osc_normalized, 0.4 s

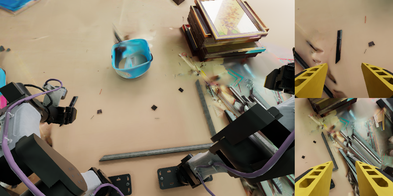R 189 -444 283, 41 -18 -89, -42 -91 -1, 45. L 289 291 107, 45 -3 -89, -26 -96 -9, 74. Camera -18 -7 687, 48 -7 -87, -15 -99 0

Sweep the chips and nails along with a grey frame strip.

[0.000, 0.000, 0.000, 0.000, 0.000, 0.000, 0.04, 0.023, 0.082, -0.161, 0.009, -0.001, -0.024, -0.57]
